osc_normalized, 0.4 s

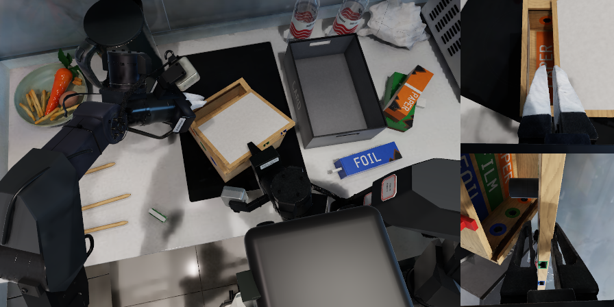R 331 -55 167, 89 17 -42, 39 16 91, 9. L 461 32 178, 26 -71 -65, -94 -35 1, 0. Camera 162 40 743, 29 -7 -96, -24 -97 0

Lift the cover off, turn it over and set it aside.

[-0.176, -0.089, 0.227, -0.003, 0.007, 0.147, 1.00, 0.000, 0.000, 0.000, 0.000, 0.000, 0.000, 1.00]
